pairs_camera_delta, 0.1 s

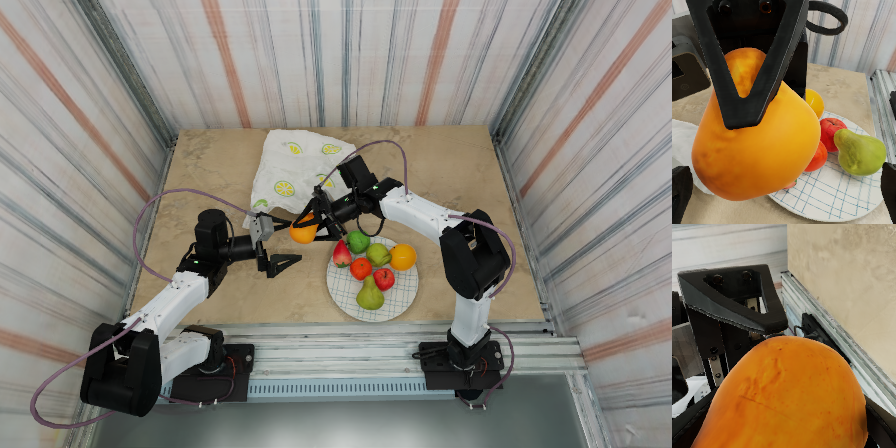R -75 16 882, -87 46 16, 40 48 78, 64. L -106 40 870, 95 -13 29, 28 77 -57, 95. Camera 965, -1 -50 -87

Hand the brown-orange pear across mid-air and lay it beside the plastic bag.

R: position x=+1 y=+1 z=+1 rotation rx=-0.1 ry=+0.5 rz=+0.0 grip=-11 | L: position x=+24 y=-23 z=+12 rotation rx=+3.4 ry=-1.8 rz=-4.2
